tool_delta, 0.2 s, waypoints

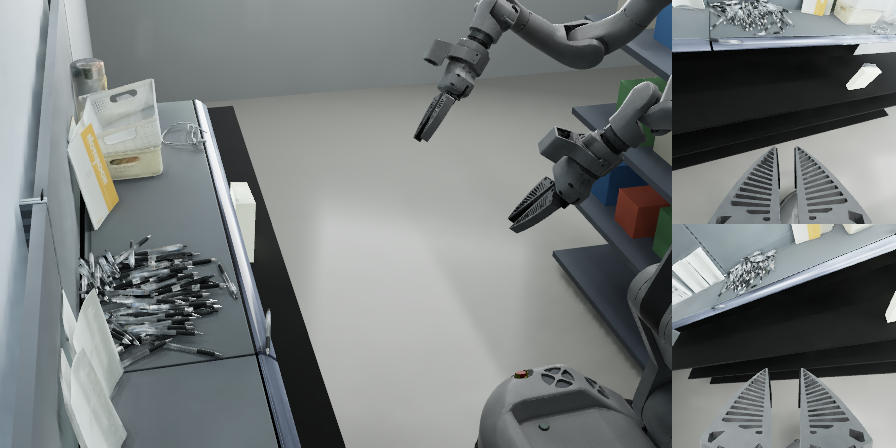R 200 927 1994, -51 71 -48, -24 42 87, 40. L 354 938 1615, -61 78 14, 5 -14 99, 22. Base. Camera 1069, 0 50 86, 100 0 0

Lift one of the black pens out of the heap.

R500500500500500500499 L500500500500500500501 B510499500
